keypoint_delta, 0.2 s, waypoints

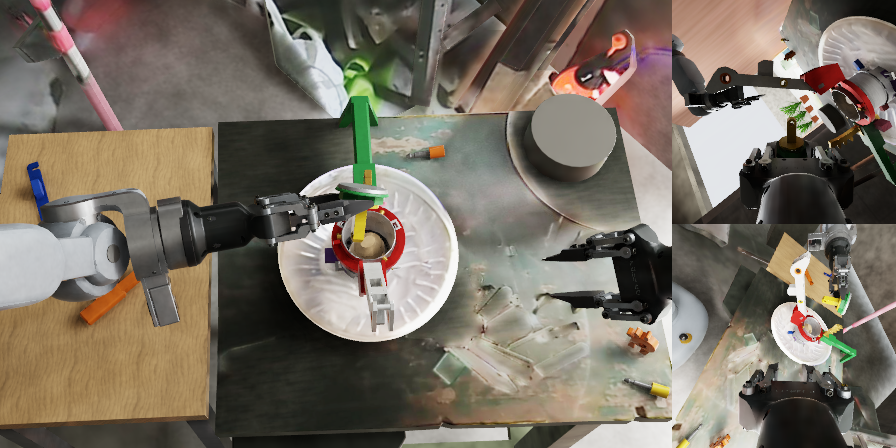R 229 789 320, -61 75 27, -24 -50 83, 36. L 25 779 402, 97 7 23, -19 80 57, 45. Camera 959, 0 90 44, 100 0 0

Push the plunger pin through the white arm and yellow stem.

R525515486499497504503504496 L505513497509449477490518530
